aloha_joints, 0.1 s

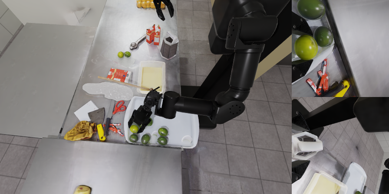R joints -35 -66 33 -113 -32 4 97, 286 -178 276, -46 62 -64, 81 59 -1, 62. L joints 1 43 2 -99 96 13 70, 454 528 51, 39 45 -81, 87 -46 17, 50. Camera 366 705 857, 4 -44 -90, -100 -7 -1
[0.012, 0.755, 0.028, -1.719, 1.682, 0.228, 1.215, 0.49, -0.611, -1.154, 0.572, -1.975, -0.552, 0.069, 1.690, 0.60]

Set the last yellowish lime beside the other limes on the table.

[0.016, 0.772, 0.051, -1.757, 1.703, 0.238, 1.247, 0.37, -0.611, -1.154, 0.572, -1.975, -0.552, 0.069, 1.690, 0.60]
